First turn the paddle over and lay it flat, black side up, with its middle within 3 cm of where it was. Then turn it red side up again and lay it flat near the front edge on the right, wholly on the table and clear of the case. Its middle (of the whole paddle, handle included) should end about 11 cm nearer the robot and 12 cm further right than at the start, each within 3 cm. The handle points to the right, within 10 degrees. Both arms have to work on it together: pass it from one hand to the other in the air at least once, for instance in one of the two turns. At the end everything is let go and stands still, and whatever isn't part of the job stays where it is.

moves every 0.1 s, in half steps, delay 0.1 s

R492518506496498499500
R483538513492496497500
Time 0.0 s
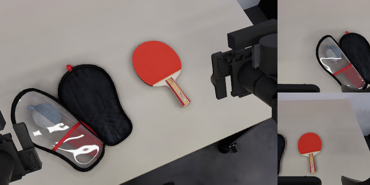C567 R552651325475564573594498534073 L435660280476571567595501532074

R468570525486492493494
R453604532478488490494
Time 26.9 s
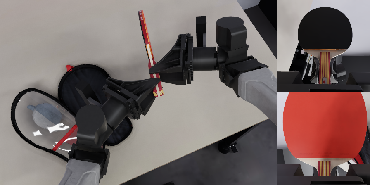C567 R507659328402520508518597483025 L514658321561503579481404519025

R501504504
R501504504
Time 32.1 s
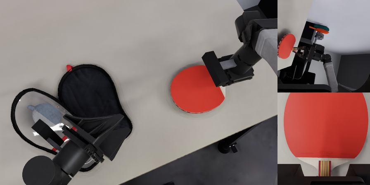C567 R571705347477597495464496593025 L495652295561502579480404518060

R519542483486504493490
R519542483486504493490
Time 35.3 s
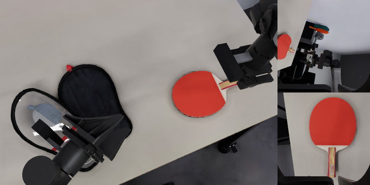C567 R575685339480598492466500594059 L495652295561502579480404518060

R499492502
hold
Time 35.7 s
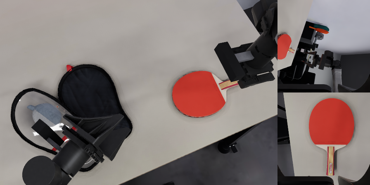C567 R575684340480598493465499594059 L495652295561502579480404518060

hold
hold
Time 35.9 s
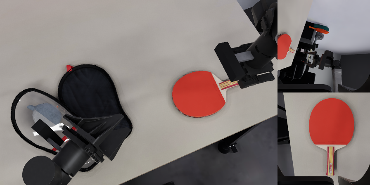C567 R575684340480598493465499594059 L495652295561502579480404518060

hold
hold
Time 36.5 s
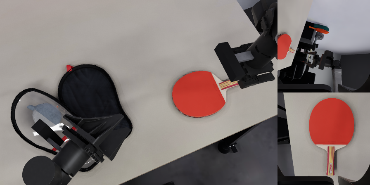C567 R575684340480598493465499594059 L495652295561502579480404518060

hold
hold
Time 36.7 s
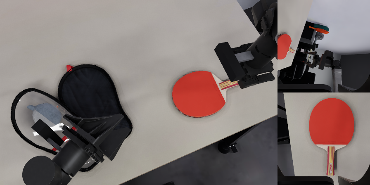C567 R575684340480598493465499594059 L495652295561502579480404518060

done
